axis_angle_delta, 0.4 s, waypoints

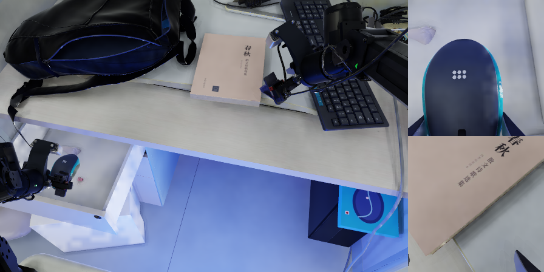R 498 -90 424, 38 54 -75, 81 -59 -2, 87. L 275 425 168, 57 -4 -82, -4 -100 3, 62. Camera -25 -39 935, 55 12 -83, 22 -98 0

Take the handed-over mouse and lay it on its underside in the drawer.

right position: 0.1 0.0 -0.2; gripper: 8.8
left position: 7.6 0.2 -9.0; rotation: 0.61 -0.14 -0.78 2.2; gripper: 2.1
